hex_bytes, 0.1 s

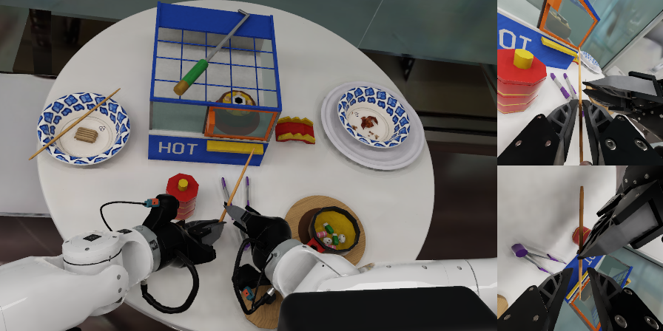R 118 765 385, -54 49 68, -64 -77 4, 22. L 96 780 366, 70 38 61, 69 -59 -42, 4. Camera 856, 16 83 53, 98 -19 0

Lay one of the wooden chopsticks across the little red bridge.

7FA80481E800800800AE9800800800800800800FFF
